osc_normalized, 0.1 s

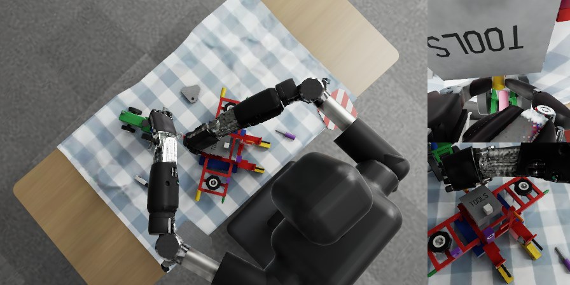R 431 80 78, 51 23 -83, -40 92 1, 13, tips 17 31 143, 0 71 137, -2 40 81, -17 39 79, -33 39 78. L 531 133 118, 33 17 -93, 46 -89 0, 58, tips 8 10 147, 22 91 138, 14 40 79, 28 40 75, 44 41 72. Camera 292 112 1104, 7 -7 -99, -70 -72 0

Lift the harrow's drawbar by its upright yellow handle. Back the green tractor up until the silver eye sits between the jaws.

[0.007, -0.005, -0.006, -0.004, -0.003, -0.006, 1.00, 0.000, 0.000, 0.000, 0.000, 0.000, 0.000, 0.000, 0.000, 0.000, 0.000, 0.000, 0.000, 0.000, 0.000, 0.000, -0.009, -0.004, 0.000, 0.000, 0.000, 0.000, 0.14, 0.000, 0.000, 0.000, 0.000, 0.000, 0.000, 0.000, 0.000, 0.000, 0.000, 0.000, 0.000, 0.000, 0.000, 0.000]
